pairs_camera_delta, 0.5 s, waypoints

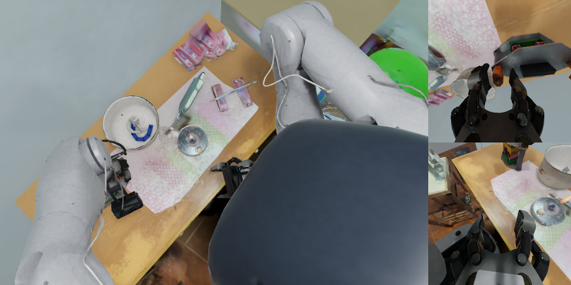R 7 112 921, -87 29 39, -23 -95 19, 68. L -265 88 896, -1 20 98, -88 46 -10, 39. Camera 1087, 0 -20 -98

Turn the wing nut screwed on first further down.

R: position x=+0 y=+0 z=+0 rotation rx=+0.0 ry=+0.0 rz=+0.1 grip=-1 | L: position x=+2 y=-9 z=-36 rotation rx=+0.3 ry=+0.1 rz=+0.1 grip=+1
